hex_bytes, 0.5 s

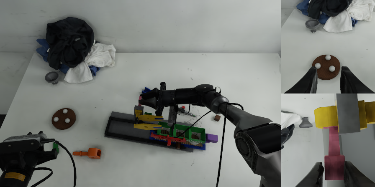R 10 626 409, -93 33 16, -18 -6 -98, 19. L -293 519 215, -12 40 91, 99 3 12, 23. Camera 774, 0 82 57, 100 0 0

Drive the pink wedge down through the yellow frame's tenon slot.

800800800800800800EE0800800800800800800C36
